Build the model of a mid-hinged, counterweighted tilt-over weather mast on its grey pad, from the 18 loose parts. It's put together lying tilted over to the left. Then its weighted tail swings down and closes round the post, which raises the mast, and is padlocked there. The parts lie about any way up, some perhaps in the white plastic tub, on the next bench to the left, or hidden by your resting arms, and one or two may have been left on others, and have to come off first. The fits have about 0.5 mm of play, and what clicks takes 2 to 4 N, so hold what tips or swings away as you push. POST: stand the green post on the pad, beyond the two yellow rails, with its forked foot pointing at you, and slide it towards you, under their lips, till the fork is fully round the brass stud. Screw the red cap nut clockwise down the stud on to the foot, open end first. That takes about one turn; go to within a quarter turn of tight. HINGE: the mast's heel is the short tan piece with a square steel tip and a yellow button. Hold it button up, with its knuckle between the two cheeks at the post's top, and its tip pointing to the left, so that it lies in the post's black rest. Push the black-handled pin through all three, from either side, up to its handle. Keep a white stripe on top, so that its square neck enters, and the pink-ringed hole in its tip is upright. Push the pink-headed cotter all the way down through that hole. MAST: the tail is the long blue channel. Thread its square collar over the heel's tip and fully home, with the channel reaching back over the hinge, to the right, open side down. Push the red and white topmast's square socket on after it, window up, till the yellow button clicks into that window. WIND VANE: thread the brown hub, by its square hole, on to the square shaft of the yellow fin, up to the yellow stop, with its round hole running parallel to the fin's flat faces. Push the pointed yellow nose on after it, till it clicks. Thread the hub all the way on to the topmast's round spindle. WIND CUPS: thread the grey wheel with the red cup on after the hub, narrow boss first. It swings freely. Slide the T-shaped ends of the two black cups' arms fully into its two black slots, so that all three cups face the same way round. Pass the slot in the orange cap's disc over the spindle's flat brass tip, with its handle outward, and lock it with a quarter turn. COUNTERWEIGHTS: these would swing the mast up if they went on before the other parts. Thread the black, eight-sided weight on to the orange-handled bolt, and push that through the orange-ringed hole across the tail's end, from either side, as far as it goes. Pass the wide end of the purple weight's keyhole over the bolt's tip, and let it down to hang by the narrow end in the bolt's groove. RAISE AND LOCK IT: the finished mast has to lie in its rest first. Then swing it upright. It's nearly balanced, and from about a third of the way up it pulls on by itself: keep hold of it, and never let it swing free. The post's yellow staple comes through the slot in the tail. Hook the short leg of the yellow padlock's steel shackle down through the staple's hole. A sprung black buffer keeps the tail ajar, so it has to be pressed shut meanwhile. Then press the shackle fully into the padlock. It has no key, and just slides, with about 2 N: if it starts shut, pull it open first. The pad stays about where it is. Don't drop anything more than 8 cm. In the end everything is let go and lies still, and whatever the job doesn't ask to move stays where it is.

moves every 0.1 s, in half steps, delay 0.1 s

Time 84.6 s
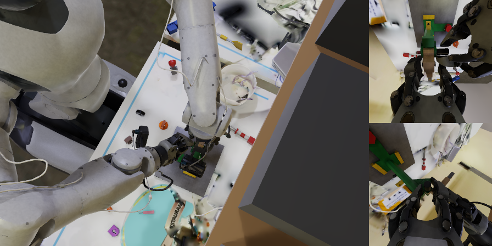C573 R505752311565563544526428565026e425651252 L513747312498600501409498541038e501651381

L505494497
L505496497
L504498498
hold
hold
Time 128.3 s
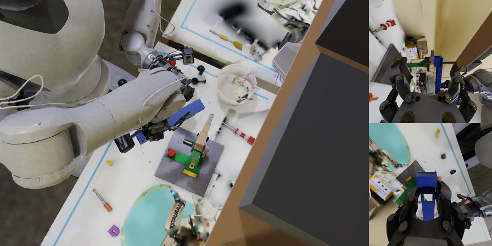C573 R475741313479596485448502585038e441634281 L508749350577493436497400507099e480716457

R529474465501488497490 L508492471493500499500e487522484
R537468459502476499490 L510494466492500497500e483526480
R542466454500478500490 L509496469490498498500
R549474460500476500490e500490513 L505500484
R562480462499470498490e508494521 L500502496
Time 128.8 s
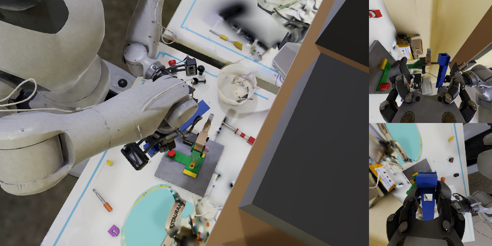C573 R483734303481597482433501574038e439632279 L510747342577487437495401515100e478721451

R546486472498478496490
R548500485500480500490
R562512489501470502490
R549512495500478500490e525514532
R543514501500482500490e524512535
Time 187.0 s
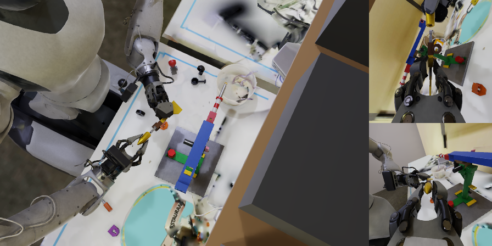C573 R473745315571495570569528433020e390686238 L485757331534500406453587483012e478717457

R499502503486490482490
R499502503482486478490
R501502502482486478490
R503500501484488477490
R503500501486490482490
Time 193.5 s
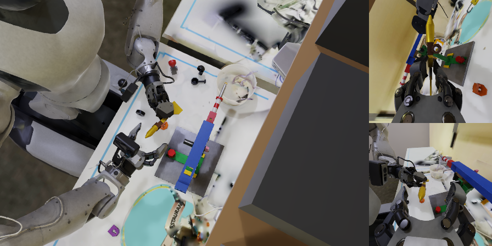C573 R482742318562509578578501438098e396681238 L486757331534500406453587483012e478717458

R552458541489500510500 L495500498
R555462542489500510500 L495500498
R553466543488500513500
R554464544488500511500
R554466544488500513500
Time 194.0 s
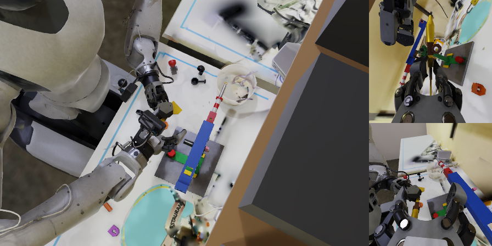C573 R496735327562525574576505435099e405675239 L485757331534500406453587483012e477718458

R555470546487500513500
R557472543486502512500
R557472543486500512500 Le488504506
R558476544487500513500 Le486504507
R560478544487502513500
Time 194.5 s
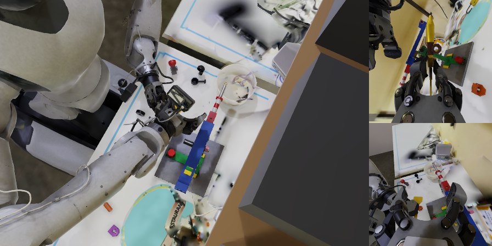C573 R510729336559543569573509432099e420667245 L485757331533500406453587483012e476718458

R558484544487502513500
R561486545487502513500
R558490544487500513500e566470560
R557496541488500511500e563474562
R554502540486502512500
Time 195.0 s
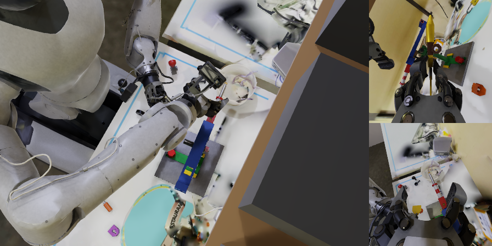C573 R525727346553558561569511429099e436661257 L485757331534500406453587483012e475718459

R531502527492500506500
R512496514
L506500512498500510490
L513500525494498519490
L523498540491496527490e489480530
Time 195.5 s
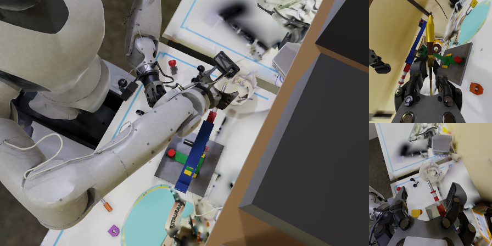C573 R530727350551563558569511428099e442659264 L485757332534500406449584482012e475717460

L523500545489496532490e487476536
L525500550489496535490
L523500549489496535490
L525500550490496534490
L524500548490498534490
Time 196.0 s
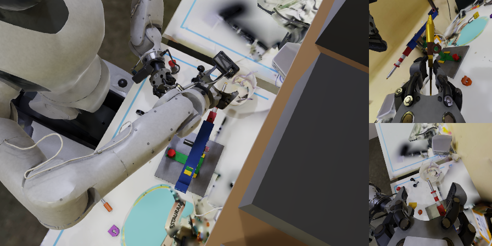C573 R530727350551563559569511428099e442659264 L491757344536501407427562472012e473711468

L525498550489496535490
L525498550489496535490e486470530
L523500549490496534490e487470527
L525500550490494534490
L523500546490496534490
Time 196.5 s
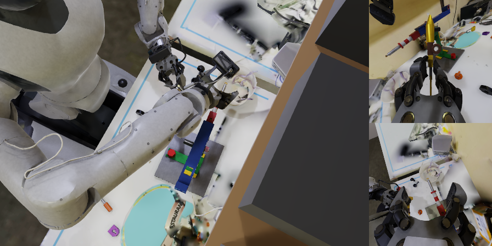C573 R530727350551563559569511428099e442659264 L497757356538503407412532465012e471702474

L524500544489498532490
L524498544488498533490
L527502545490496534490
L526502543490498534490
L526500538490498534490
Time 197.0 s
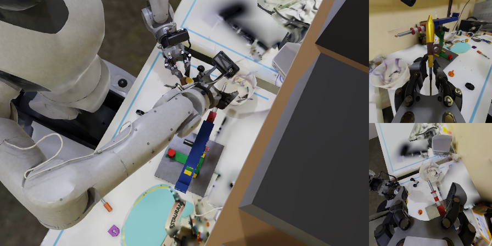C573 R530727350551563559569511428099e442659264 L502756367538505408408497462012e472694478

L528500537492498533490
L526498534490500534490
L528500533490500534490
L531498529489498532490
L531496525491498531490
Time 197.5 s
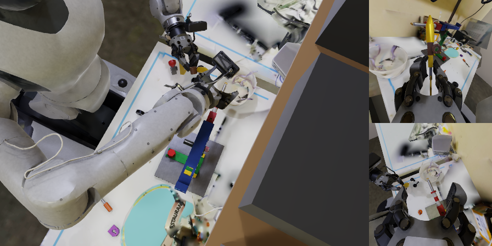C573 R530727350551563559569511428099e442659264 L508756375535508407414463464012e473687480

L529496521492500533490
L530494519489502532490
L530496516489502532490
L532496511489502532490
L532494506489504532490
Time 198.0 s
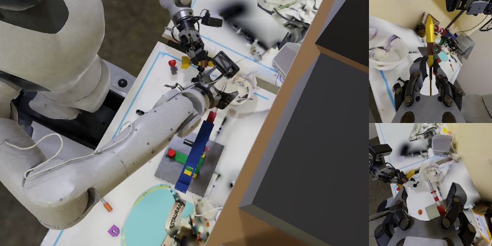C573 R530727350551563559569511428099e442659264 L514755380531510405431434471012e474685480

L531492500489504532490
L531490495489504532490
L531490486489506530490
L531490482487506531490
L530490480487506531490
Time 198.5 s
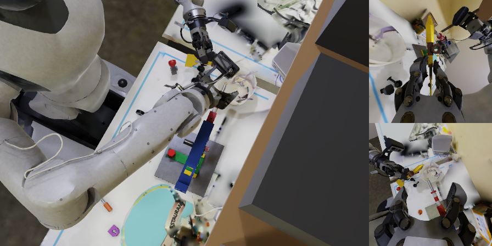C573 R530727350551563559569511428099e442659264 L521754378523508403454413482012e476687478

L530490480487508531490
L529490478488508533490
L529490478488508533490e504536482
L529490477487508531490e502540481
L529490481488504529490
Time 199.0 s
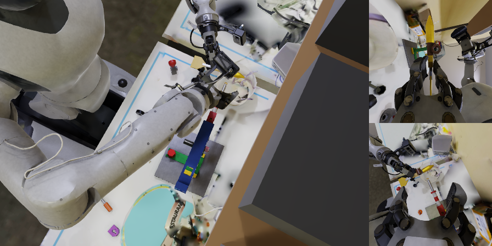C573 R530727350551563559569511428099e442659264 L527752373513503401483401495012e479694474

L519494488493502517490
L509492487496500506490
L501496484497502504490
L498494483497502504490
L502496486
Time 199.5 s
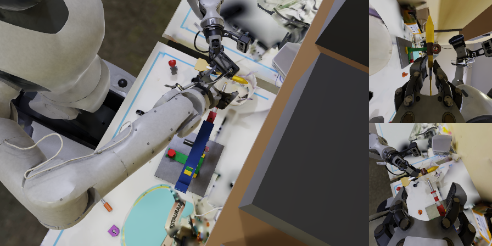C573 R530727350551563559569511428099e442659264 L529751369511500401496400500012e480699471

L500496487497500504490e490516498
L496496484e489518496
L496498488497500504490
L499498494
L500496496
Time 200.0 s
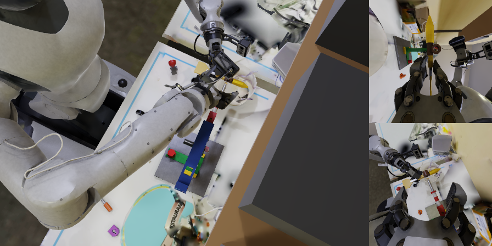C573 R530727350551563559569511428099e442659264 L529751366511499401498400501012e479701470

L499496498
L500496500
hold
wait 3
L495498494
L489496488502498499490
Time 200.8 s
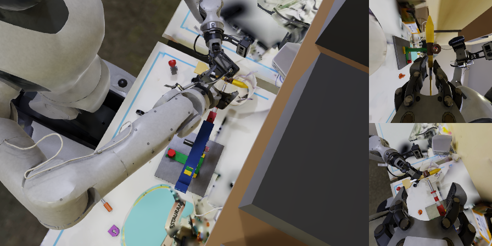C573 R530727350551563559569511428099e442659264 L529750366511498401498400502012e479701470

L487498484
L487500484
L490502489
L490502489
L488504486
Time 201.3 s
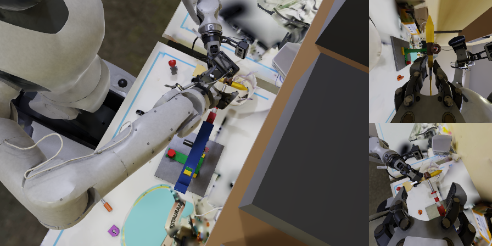C573 R530727350551563559569511428099e442659264 L528749363512499401498400501012e479701471

L486502485
L482502482
L484502481e491516496
L483500484e490514498
L489498492
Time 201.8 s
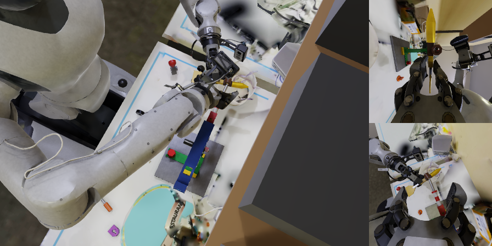C573 R530727350551563559569511428099e442659264 L527749360512499401498400500012e478703470

hold
hold
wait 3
L495500489
L490500476
L486496471
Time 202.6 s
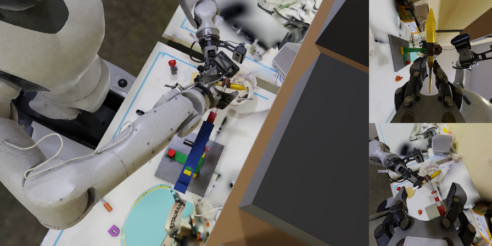C573 R530727350551563559569511428099e442659264 L526750359512500401498400500012e478704470

L480494470
L479494472
L481496476
L483498480
L481496480
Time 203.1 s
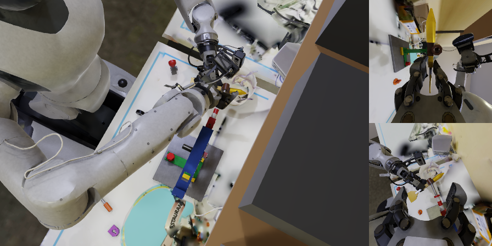C573 R530727350551563559569511428099e442659264 L525749354513500401498400500012e478705469

L482496482
L481496480
L481498480
L483498484
L485498488
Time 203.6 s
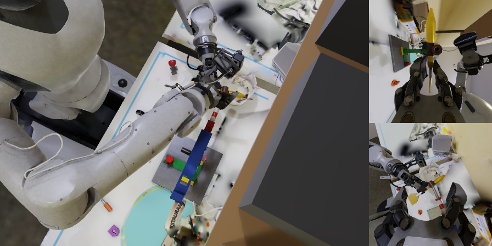C573 R530727350551563559569511428099e442659264 L524749352513500401498400500012e478706468

L487498491
L487498491
L487498491
L487498491
L487498493
L487498493
L487498491
L487498491
L487498493
L487498493
L487498493
L487498493
L494498496
L498500501500500500490
L501502502
L500502504502506499490
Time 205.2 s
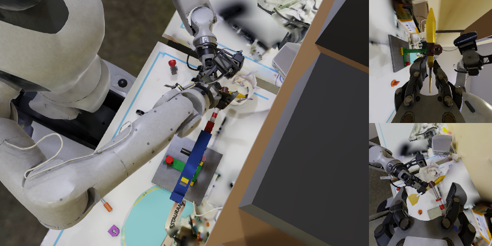C573 R530727350551563559569511428099e442659264 L524749351513499401498400500012e478707467

L501502506502514499490
L503498505502516499490
L504500504502514499490
L504500504501514497490
L504500504504514498490
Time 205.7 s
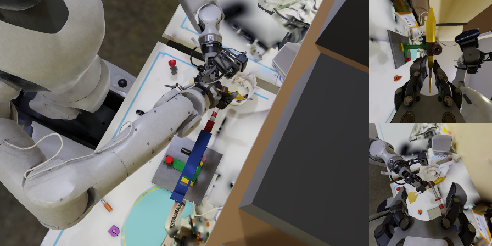C573 R530727350551563559569511428099e442659264 L524750353501501400497400499012e480707466

L506498504504514498490
L507498505501516497490
L506500504500508500490
L506500499
hold
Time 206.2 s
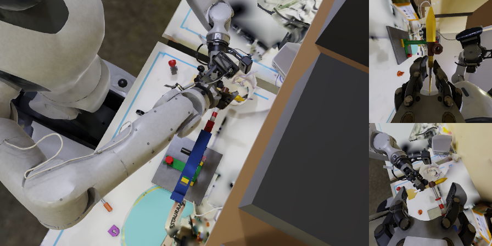C573 R530727350551563559569511428099e442659264 L524750354491503400496400498012e483707463

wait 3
L502498499495500503490
L500498500488500504490
L498500496492500502490
L497504495
L497502495
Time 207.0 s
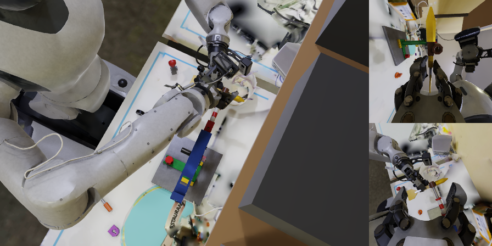C573 R530727350551563559569511428099e442659264 L524749353491498400497400502012e483709462

L496500493
L495500494
L494500492
L495500494
L496500497
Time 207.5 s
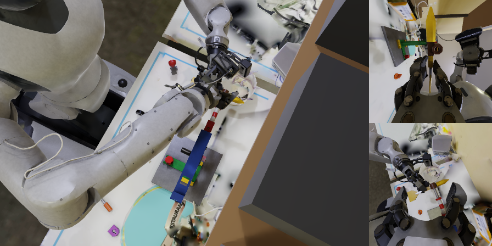C573 R530727350551563559569511428099e442659264 L524749352491498400498400502012e483710461

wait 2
L499500498
L500500496
L498500492
L496500488
L495500487
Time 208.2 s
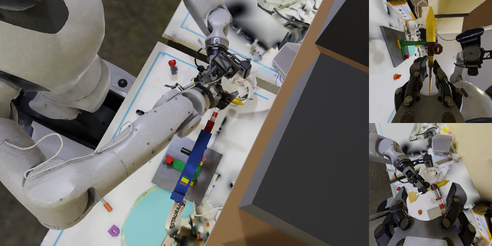C573 R530727350551563559569511428099e442659264 L524750350491498400498400503012e483710461

L493498486
L495498491
L494498492
L495498489
L494498492
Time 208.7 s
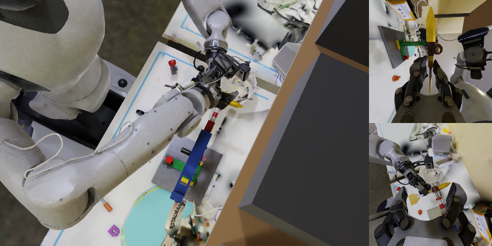C573 R530727350551563559569511428099e442659264 L523750348491498400498400502012e483711460

L498498496
hold
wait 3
L497500495
L495500489
L493500486
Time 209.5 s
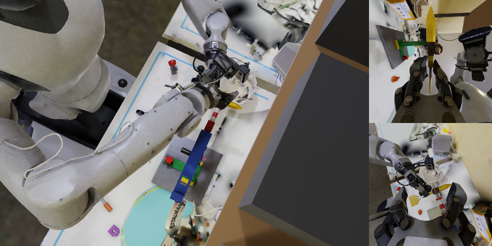C573 R530727350551563559569511428099e442659264 L522749346491498400498400503012e483711459

L493498486
L495498491
L496498493
L495498491
L495498489
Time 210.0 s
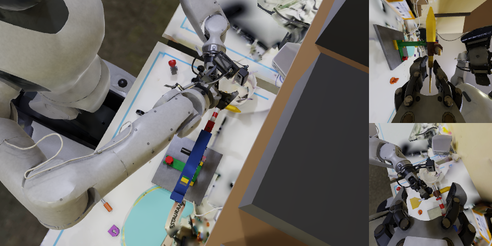C573 R530727350551563559569511428099e442659264 L521749344491498400498400503012e483712459

L495498491
L497498495
hold
hold
hold
L497500499500500500514
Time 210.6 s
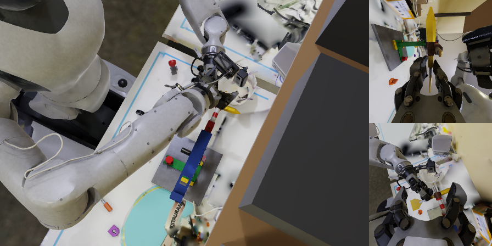C573 R530727350551563559569511428099e442659264 L520749343491498400498400503012e483712458

L497500499500500500513
L498500501500500500510
hold
hold
hold
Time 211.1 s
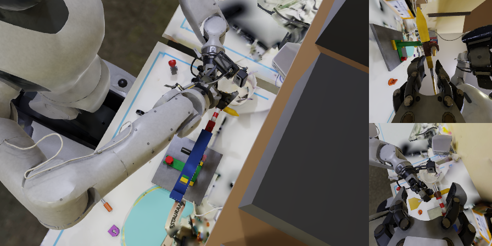C573 R530727350551563559569511428099e442659264 L520749342491497400497400503023e483712458

hold
hold
hold
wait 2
R470496490500500500485 L503502523
R443494480500500500485 L506502546
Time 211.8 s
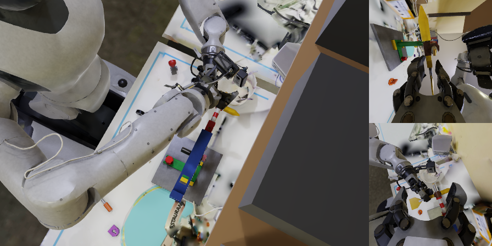C573 R529727350551563559569511428097e442659263 L520749343491497400497400503023e483712459

R452494477500500500491 L507502541
R454496472 L505504536505498502535
R444498465498500501500 L500504540508500503535
R437502460 L498504546511500504522
R459500472 L499500530508498503505
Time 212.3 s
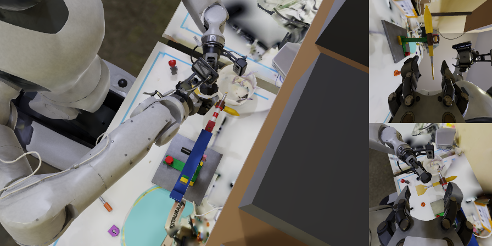C573 R515727344550563559570511429085e432656255 L520750354491502400499400498054e481707465

R461504468498498501500 L494502519513498503500
R452506459 L488506517518500504500
R445510449498498501500 L487508522522500504500
R463506467 L489506514515500504500
R466510463498498501500 L487504513513500503500
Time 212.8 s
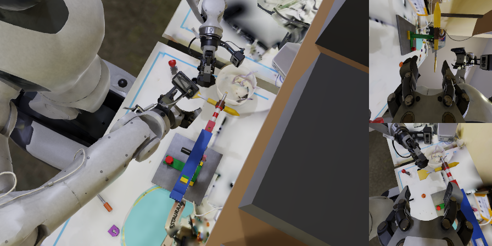C573 R504729335549565559571510430085e421656248 L518752360492516402502401484057e481699471

R455514455496494500500 L484508517520500503500
R450518445495496503500 L484510522522500504500
R468510463 L491504513513500504500
R471512461498498501500 L489504514515500504500
R462518452496494500500 L487506518521498505500
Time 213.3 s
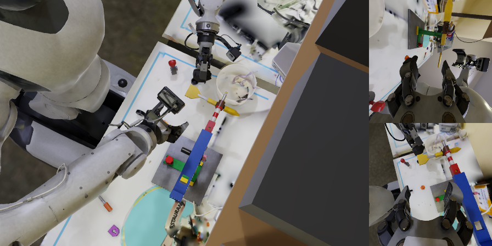C573 R494732326545567559574508433085e409657243 L515754364491531405506405469057e480691475

R459524440496496500500 L485504519522498504500
R473514460 L490500512513500503500
R475516459496498502500 L492500511513500503500
R467520452495494503500 L488506517520500503500
R463526440496496502500 L487504518521500503500
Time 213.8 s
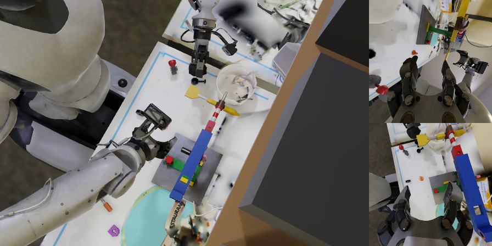C573 R485737314542570559578506437085e398659240 L512756368491547412510412453057e479685477

R478516457 L492500511513500503500
R478516457496498502500e468506498 L492500511513500503500
R469522448494494501500e463506498 L488506517521498505500
R468528438494496501500 L488504517522498504500
R480516456 L494498510512500501500
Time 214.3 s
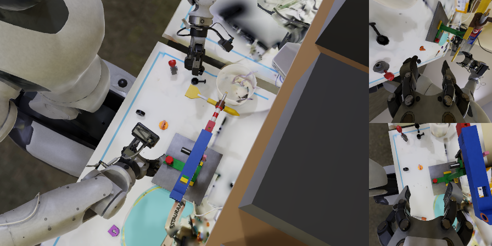C573 R477743302537573558581505442085e388662238 L508759373489561422514423438057e479679479

R481516458498498501500 L494498510512500501500
R472524449496494500500 L490504516520498503500
R468530440496496500500 L490502516521498505500
R479520459 L495498507513500503500
R479520459498500501500 L494498510512500501500
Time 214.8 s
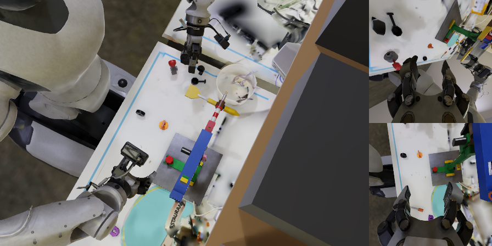C573 R470749291534575557584503446085e379666238 L505760377487573433517435426057e478676479

R470528450496494502500 L490504516520500503500
R468534442496496502500 L488506517522498504500
R480524461 L494500505512500501500
R477526463496498502500 L492500506510500502500
R469532453496494502500 L489506514518500504500
